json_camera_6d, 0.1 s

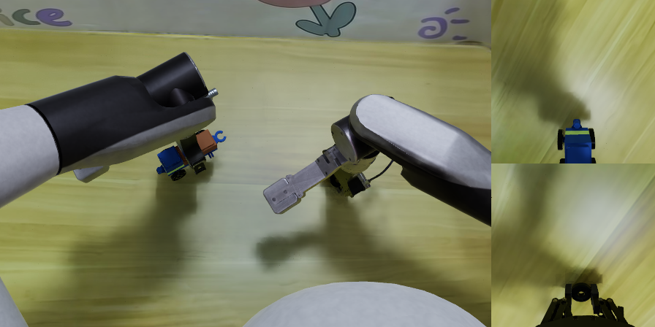R 156 26 1097, -3 28 96, -50 -83 23, 24. L -92 -21 1036, 0 28 96, -51 -83 24, 30. Camera 1087, 0 -29 -96
{"right": {"position": [0.156, 0.026, 1.097], "rotation": [-0.863, 0.477, -0.167, -0.504, -0.833, 0.228], "gripper": 0.024}, "left": {"position": [-0.092, -0.021, 1.036], "rotation": [-0.863, 0.485, -0.144, -0.506, -0.828, 0.242], "gripper": 0.030}}

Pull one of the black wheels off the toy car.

{"right": {"position": [0.163, 0.019, 1.113], "rotation": [-0.864, 0.483, -0.146, -0.504, -0.828, 0.245], "gripper": 0.018}, "left": {"position": [-0.092, -0.021, 1.036], "rotation": [-0.862, 0.485, -0.145, -0.506, -0.827, 0.243], "gripper": 0.025}}
